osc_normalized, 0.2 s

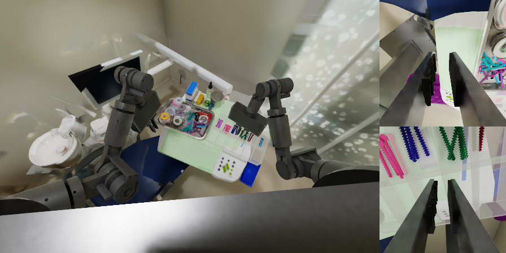R 460 -291 78, -4 4 -100, -72 -70 0, 11. L 479 132 159, -9 -15 -98, 86 -50 0, 14. Base. Head -5 58. Camera 64 -6 816, 53 -4 -85, -8 -100 -1

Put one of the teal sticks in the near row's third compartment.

[0.097, 0.333, -0.001, 0.008, -0.003, -0.142, 0.78, 0.000, 0.000, 0.000, 0.000, 0.000, 0.000, 0.74, 0.000, 0.000, 0.000, 0.000, 0.000]
